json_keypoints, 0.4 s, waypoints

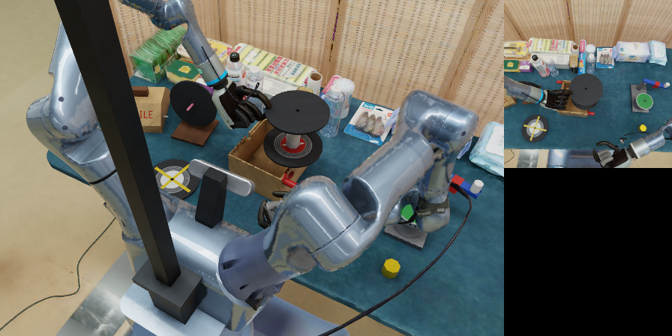R 190 -54 232, 58 77 -27, -80 46 -40, 18, tips -16 98 112, -35 114 138, -40 79 99, -55 78 85, -68 79 71. L 412 51 264, 36 -93 -1, 1 1 -100, 5, tips -8 100 108, 11 107 141, 17 79 86, 33 80 75, 51 81 70. Camera -310 -278 963, 58 31 -76, 47 -88 0
{"right": {"points": [120.9, -146.4, 264.6, 205.4, -62.5, 240.1, 174.9, -45.0, 224.9], "thumb": [-16.1, 98.3, 112.1], "index": [-35.0, 114.2, 138.5], "middle": [-39.8, 78.5, 98.6], "ring": [-54.6, 77.7, 84.6], "little": [-68.2, 79.1, 70.6]}, "left": {"points": [368.0, 163.1, 264.9, 411.7, 51.4, 251.4, 411.5, 51.1, 276.5], "thumb": [-7.7, 100.4, 107.7], "index": [11.0, 107.2, 141.4], "middle": [16.7, 79.3, 86.5], "ring": [32.8, 80.2, 75.1], "little": [51.2, 80.8, 70.4]}}

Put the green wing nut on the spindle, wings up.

{"right": {"points": [120.9, -146.4, 264.5, 208.0, -64.0, 241.4, 172.3, -43.5, 223.5], "thumb": [-15.8, 98.6, 111.2], "index": [-34.9, 113.4, 138.2], "middle": [-39.7, 78.5, 98.5]}, "left": {"points": [373.1, 168.4, 255.7, 416.9, 56.9, 244.2, 416.6, 56.5, 264.2], "index": [11.0, 107.7, 141.6]}}
